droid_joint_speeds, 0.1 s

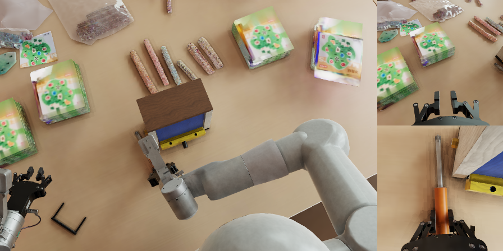R joints 51 8 -100 -95 107 4 -76, 337 87 19, 49 12 -86, 24 -97 0, 20. L joints 44 53 -34 -114 -46 28 -26, 396 383 194, 76 -32 -56, -39 -92 0, 18. Camera 130 64 1126, 27 -9 -96, -32 -95 0

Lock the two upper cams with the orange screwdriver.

[0.01, 0.00, -0.04, -0.01, -0.02, 0.00, 0.03, 0.54, 0.00, 0.00, 0.00, 0.00, 0.00, 0.00, 0.00, 0.74]
